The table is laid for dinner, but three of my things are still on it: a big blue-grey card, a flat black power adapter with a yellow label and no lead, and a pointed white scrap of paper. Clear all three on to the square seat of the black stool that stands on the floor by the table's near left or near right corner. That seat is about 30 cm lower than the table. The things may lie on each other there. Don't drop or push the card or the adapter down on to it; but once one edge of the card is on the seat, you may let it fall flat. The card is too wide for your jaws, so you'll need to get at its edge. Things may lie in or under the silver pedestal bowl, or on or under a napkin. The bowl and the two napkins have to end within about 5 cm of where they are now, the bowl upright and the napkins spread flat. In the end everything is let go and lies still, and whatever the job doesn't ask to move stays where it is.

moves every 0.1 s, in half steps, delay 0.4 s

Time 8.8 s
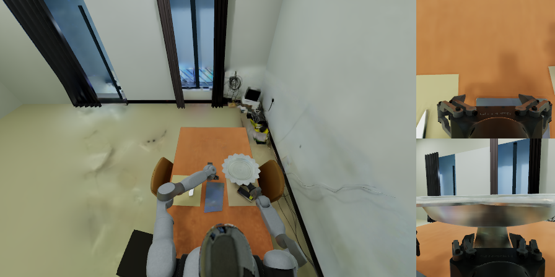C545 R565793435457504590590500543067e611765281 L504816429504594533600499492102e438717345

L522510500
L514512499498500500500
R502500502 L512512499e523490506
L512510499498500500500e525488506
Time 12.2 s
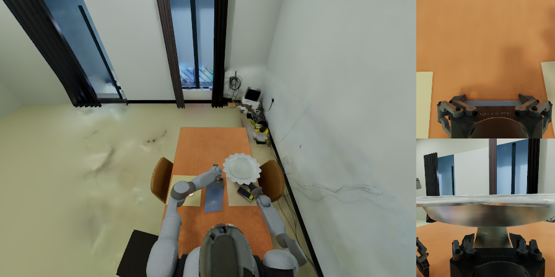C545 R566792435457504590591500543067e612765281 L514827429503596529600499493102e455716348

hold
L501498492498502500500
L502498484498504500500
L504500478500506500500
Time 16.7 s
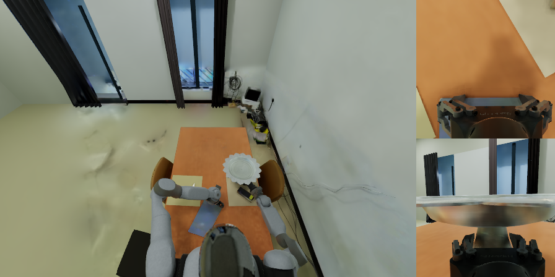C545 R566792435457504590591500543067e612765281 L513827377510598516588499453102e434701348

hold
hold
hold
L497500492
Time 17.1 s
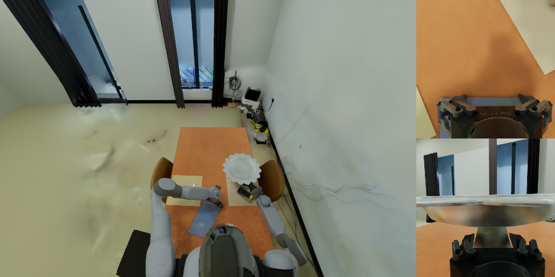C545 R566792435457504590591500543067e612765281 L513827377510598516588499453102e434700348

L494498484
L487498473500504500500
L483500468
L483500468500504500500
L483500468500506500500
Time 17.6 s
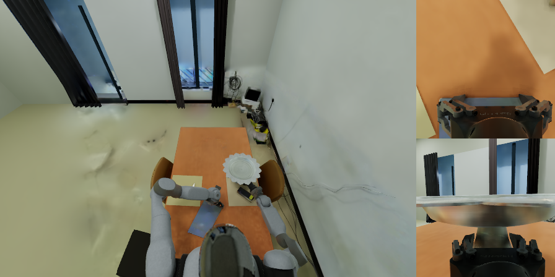C545 R566792435457504590591500543067e612765281 L513827375510598516588499453102e433700347

L482500466e490484497
L482500466500504500500e490484497
L482500464498506500500
L483500468
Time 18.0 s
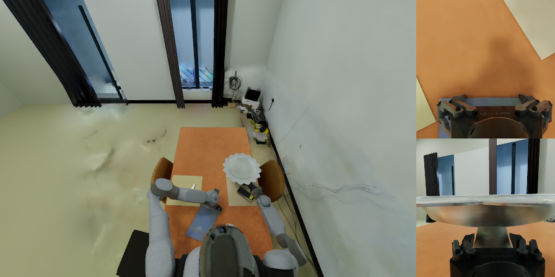C545 R566792435457504590591500543067e612765281 L510827370511598516587499451102e430699347

L483500468500504500500
L480500466500506502500
L478500466
L481500468500504500500
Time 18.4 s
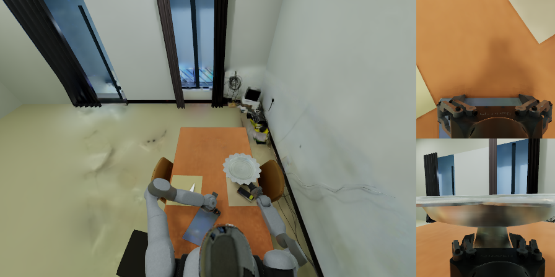C545 R566792435457504590591500543067e612765281 L506827362511598515585498448102e427697346

L479500468
L480500466500504500500
L481500468500506500500
L479500468
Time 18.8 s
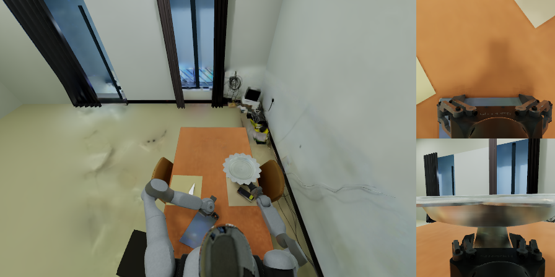C545 R566792435457504590591500543067e612765281 L503827357511598515584499445102e424696345

L479500468498504500500
L478500466500506500500
L478500466e475508487
L478500466498504500500e475508487
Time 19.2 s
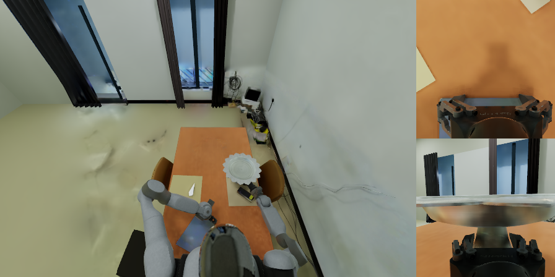C545 R566792435457504590591500543067e612765281 L499827350512598515582499443102e419696343

L481500468
L481500468500504500500
L479500468500506502500
L479500468
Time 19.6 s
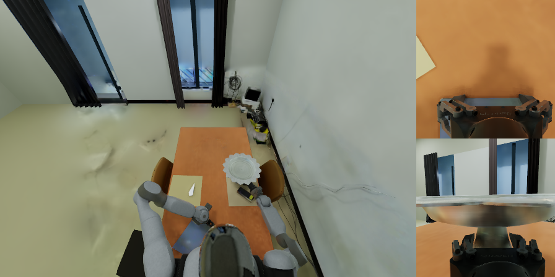C545 R566792435457504590591500543067e612765281 L495827344513598515580499440102e415696340

L477500470500504500500
L475500470e472504483
L477500468498504500500
L479500468
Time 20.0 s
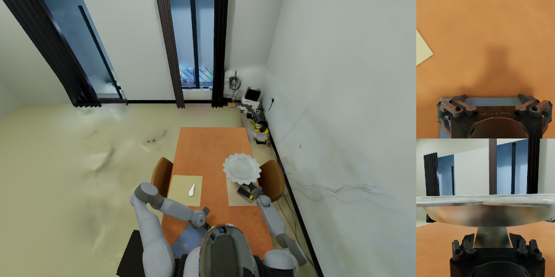C545 R566792435457504590591500543067e612765281 L492827338513598514578499438102e411696338

L479500470500504500500
L477500470500506500500
L491458489
L505416508
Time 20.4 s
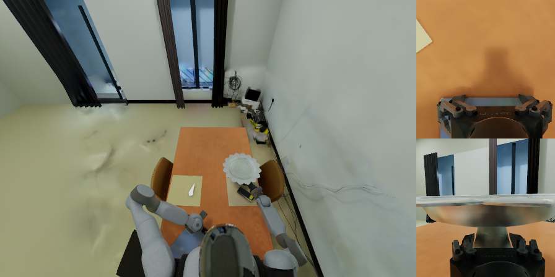C545 R566792435457504590591500543067e612765281 L487827332513598514577499436102e407696336

L516436518e480472486
L509478507e489500491
hold
hold
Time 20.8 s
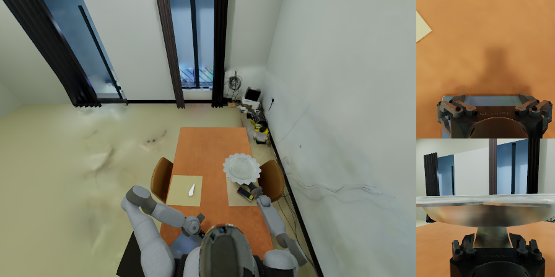C545 R566792435457504590591500543067e612765281 L484819329513598513575499434102e403693333

hold
hold
hold
hold
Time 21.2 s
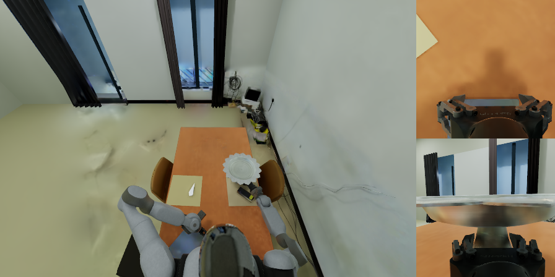C545 R566792435457504590591500543067e612765281 L485816329513598513575499434102e399691329

R485502493 L488496481503488488460
R471502487500498500490 L476490462504476476460
R456502482500494500490 L469492437499474472464
R454502481500492500490 L476490440501474472483
R456502480500494500490 L474490438501472472494
R456504480500494500490 L474490440501472472500
R454502481500494502490 L474490440501474472500
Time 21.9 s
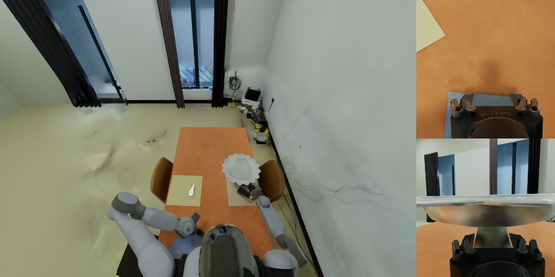C545 R564793434457504590590500543067e612765280 L482815327523596519581492442067e390692319

R456502482500494502490 L474490442503474472500
R456502482500494502490 L472492445501472472500
R456500480500494500490 L470492447501470472500
R454500481500494500490 L467494451503470474500e515466366
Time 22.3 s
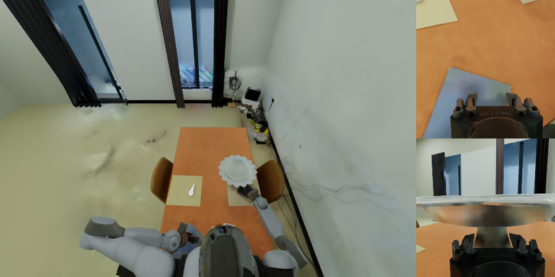C545 R556793430453504588588500547067e611766279 L476812316538588528587476458056e374693289

R454500481500492502490 L466498447501472474500e517458412
R456502480500492502490 L465500449503474474500
R456502480500494500490 L461502450503472474500
R454500481500494500490 L462506446501474474500
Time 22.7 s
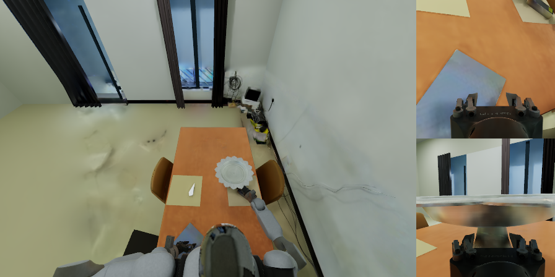C545 R549793427450504586586500550067e610766278 L472809306550577539587457474056e370691251

R454500481500494502490 L462508446502474476500
R456502482500494502490 L460508446502472476500
R456502480500494500490 L463508448503472474500
R456498480500494500490 L463508448503474474500
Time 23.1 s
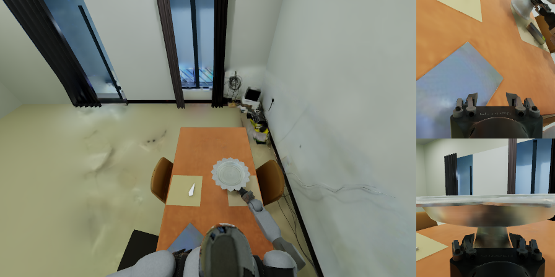C545 R541794423446504584584500554067e609767277 L466807297556564552579440489056e374685236

R456500480500494502490 L461510448504474476500
R456500480500494502490 L463510448504474476500e567524391
R456500480500494502490 L463510448503472474500e579526387
R456500482500494502490 L461514456503470474500
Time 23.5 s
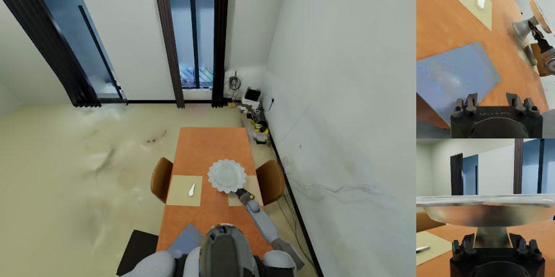C545 R533795420443504582582500557067e608768276 L460807287556551565566425502056e378686225

R458506482500494500490 L468520459503474474500
R464516484 L476530462503474474500e581556427
R471524487 L478538466504474476500e595564426
R479528490 L482546478504472476500
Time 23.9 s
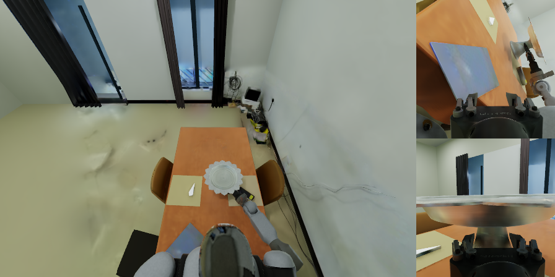C545 R526795416440504580580500560067e606769276 L453807277551537578547413510056e391692206

R485528493 L484554484503472474500
R492522497 L494560484503474472500e593590470
R492516499 L494564484503474474500e606590473
R494506499502498502536 L489540491501482488500
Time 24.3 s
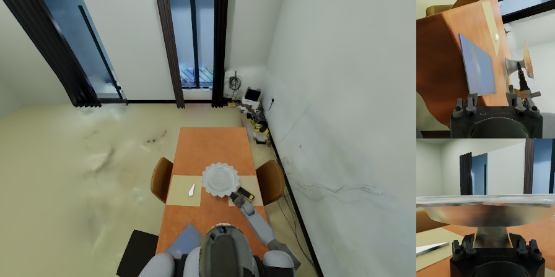C545 R520800414438505578578500562067e604770276 L448813271539523589523404515056e409707192

R494500499502498502536 L491516495
R496500498500500500531 L494502497
R494502497500500500513
R494502497
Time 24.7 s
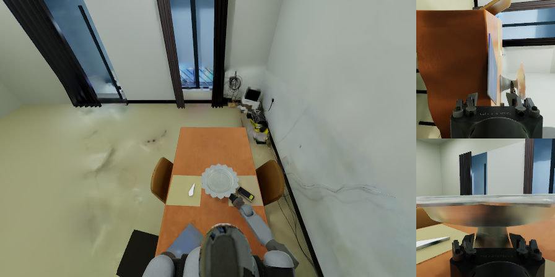C545 R519803413438504578578500562069e602771276 L448822269528515595504401514056e423721188

R496504496
R496504496
R496504498
R516502476
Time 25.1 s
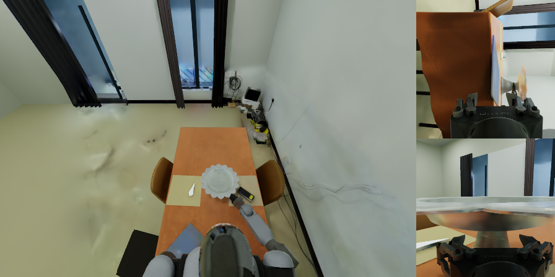C545 R519802414438503578578499562101e602771277 L448823269527515595504401515056e424722188

R538498454
R551498445 Le525504491
R549494447 Le531504489
R547492445
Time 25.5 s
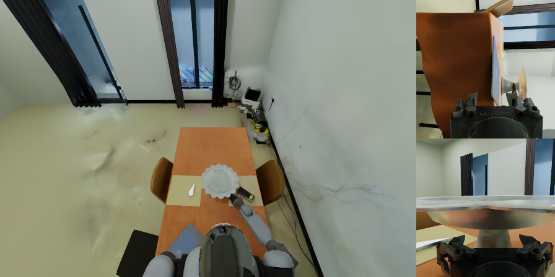C545 R519803412438503578578500563101e603771275 L447823269527515595504401515056e425722188

R549492445
R547494445
R547494445
R529494467 Le519504494
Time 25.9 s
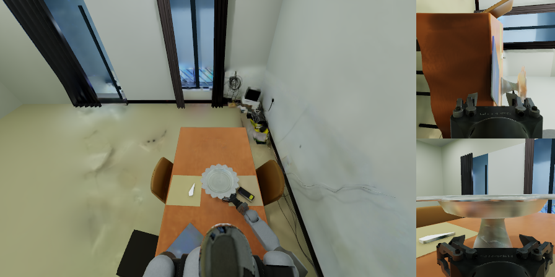C545 R528803402438504578578500562101e610768266 L447823269526515595504401514056e427722186

R525496471 Le518504494
R527492467
R531498465
R516496480
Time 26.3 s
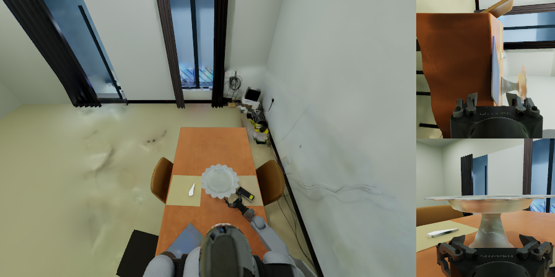C545 R537803391438504578578500562101e618763256 L447823269527515595504401515056e428722186

R513494485
R514492482
R516496482
R513496487
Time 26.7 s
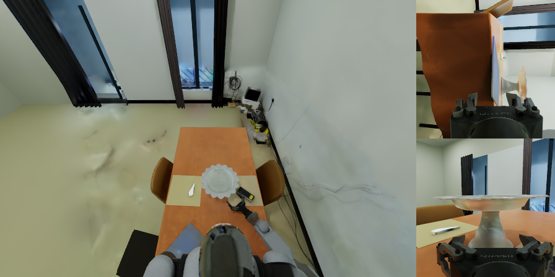C545 R541803385438504578578500562101e621760252 L447823269527515595504401515056e429722186

R513496489
R511494489
R511496489
R511494489
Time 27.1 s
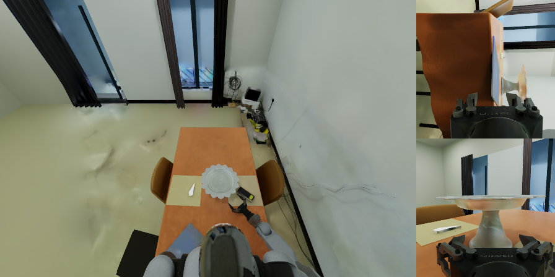C545 R544802382438504578578500562101e623758250 L447823269527515595504401515056e430722186

R507496493
R504496498
R502496500
R502496500
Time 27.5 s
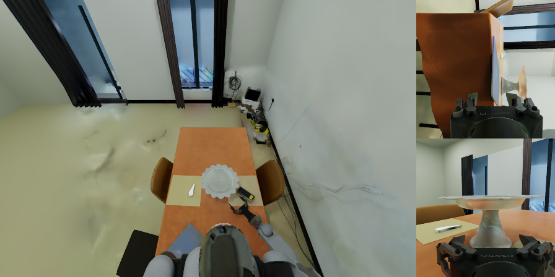C545 R545802380438504578578500562101e625756248 L447823269527515595504401515056e430722186

R502496500
R502496500
hold
hold
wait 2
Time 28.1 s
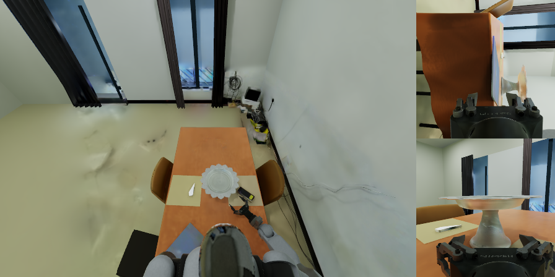C545 R546802379438504578578500562101e625755248 L447823269527515595504401515056e430722186

L506504521508502497483
L513508545516502494483
L516504555512500497488
L515502545
L516498541
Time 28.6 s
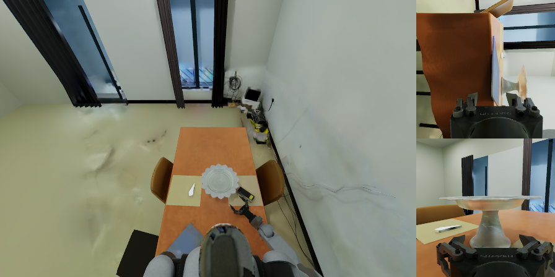C545 R546802379438504578578500562101e625755248 L447824269527514595504401513051e430724186

L515496545e512512503
L509496529504500500460e510510501
L501494512504500500460
L498498502502500500472
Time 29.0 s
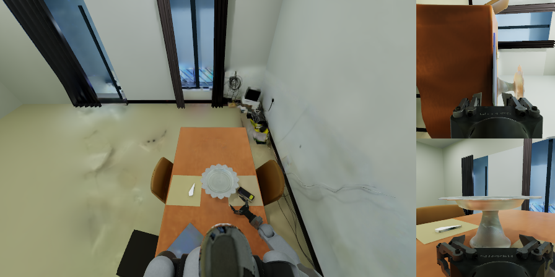C545 R546802379438504578578500562101e625755248 L450825278527509596503400509040e431729188

L500498502500500500492
L500506500498500500495
L498506500498500500495
L498506498498500500495
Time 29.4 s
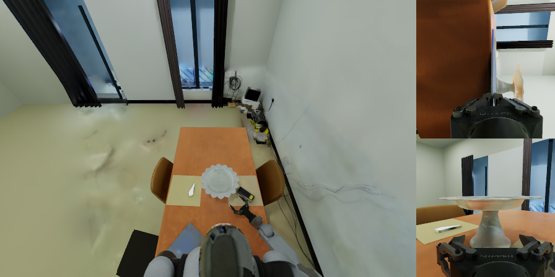C545 R546802379438504578578500562101e625755248 L451824283527507596502400507007e432731189

L484460502
L470416505
L477428506
L497468510
L505486510
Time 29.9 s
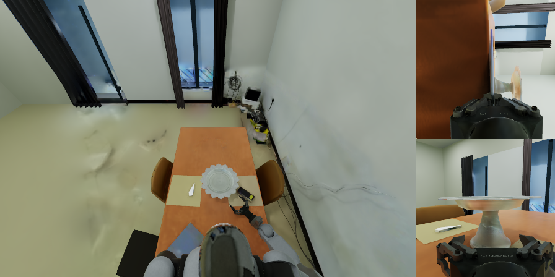C545 R546802379438504578578500562101e625755248 L451823283528508596502400507005e431729188

L503488506
L503488506
L503488506
L500492504
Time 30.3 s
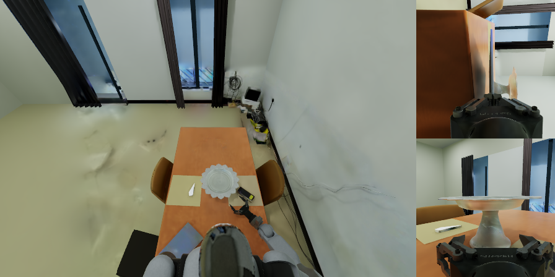C545 R546801379438504578578500562101e625755248 L447815283527510596503400509004e429720185

L500494502
hold
hold
hold
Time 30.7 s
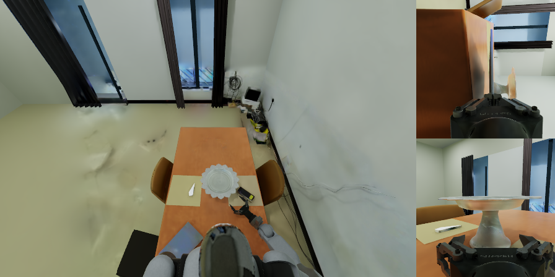C545 R546801379438504578578500562101e625755248 L448814283528509596502400508004e429720185

hold
R513502507493498495500 L472502501500496500496
R527504511487496487500 L442502504500492500496
R536504516484494484500 L428504505500492502496
R532502515486494483500 L428504505500492502496
R531502513486494483500 L428506503500492502496
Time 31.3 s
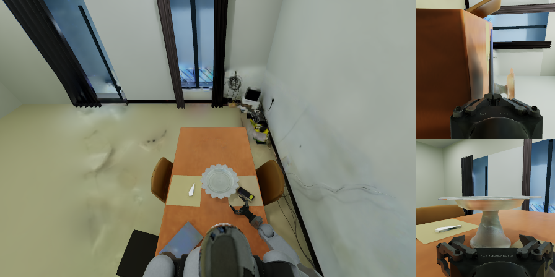C545 R546802379437505578578500563101e626755248 L447813284527508596502400508004e429721185

R529502511486496485500 L430504503498492502496
R529502513486496485500 L430504505498490500496
R527502511487496487500 L430506503500492500496
R530500515489496487500 L428506503500492502496
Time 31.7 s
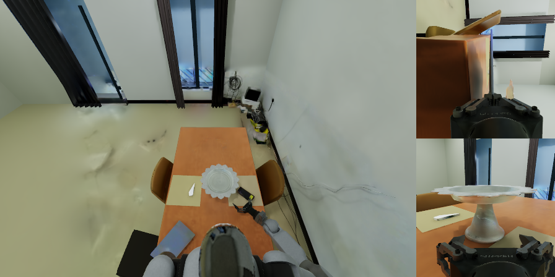C545 R553803381436520574575499566101e633748251 L433813285521507598501400507004e426721186

R527504513486496485500 L426504505498490502496
R527504513487496487500 L430504503498492500496
R525502512489496487500 L430506503500492502496
R527506509489496487500 L426506505500490502496
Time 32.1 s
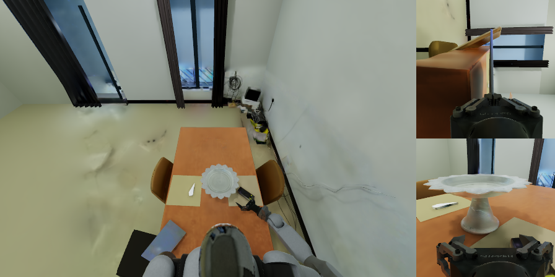C545 R560804384436534569573498569101e638742255 L417814286513507599501400507004e424722188

R525504510489496489500 L428506503498490500496
R525506510489498489500 L428504503498492502496
R525506510489498487500 L428504505500492502496
R525506510489498489500 L428506505500492500496e497520510
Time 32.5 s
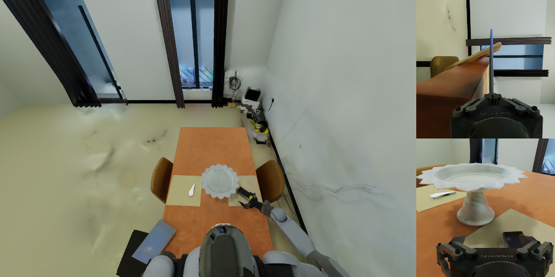C545 R564804386437545563570498571101e640739259 L402814287506507600500400507004e421724190

R525504510491498489500 L428504503498490500496e499518510
R525508508491498489500 L426506502498490502496
R521506508491498491500 L428504503498492502496
R521506508491498491500 L426508505498490502496
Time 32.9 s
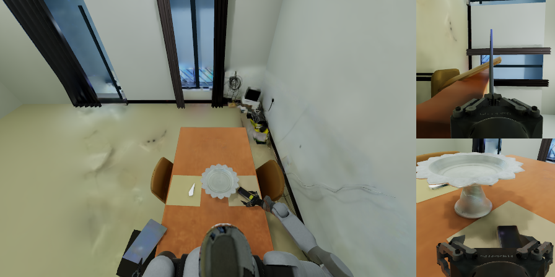C545 R569805387440555558568498573101e642736262 L388814288500507600499400507004e418727193

R521504508491498491500 L430514503496490502496
R521504508491498491500 L436528502492490503496
R521504508493498493500 L436536502490490505496
R519504508493500493500 L450550503486492505496
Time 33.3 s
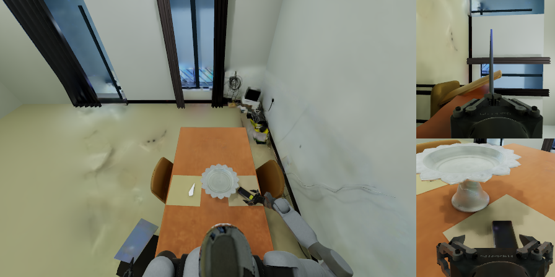C545 R572805388442561554567498574101e642735265 L375815289494508600499400508004e417730195

R519506506491500493500 L458558502484492506496
R515504505493498493500 L472564499482494506496
R515506507493500493500 L484570500481496506496e492516517
R513506505493500495500 L494572499481496506496
